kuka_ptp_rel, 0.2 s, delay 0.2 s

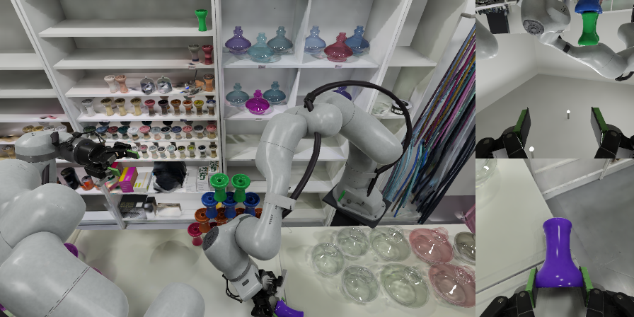R joints 53 55 38 -91 4 118 -121, -66 144 237, -60 -24 -76, -37 93 0, 55. L joints 23 54 -46 -67 -37 45 -66, 451 268 602, -92 -38 2, 38 -92 0, 79. Camera -206 473 1136, 53 -55 -65, -72 -69 0

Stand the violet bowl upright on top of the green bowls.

R: PTP_REL {A1 -0.18, A2 -0.67, A3 0.23, A4 -0.23, A5 0.19, A6 -0.39, A7 0.17}
R: GRIP(14.8)
L: GRIP(79.7)
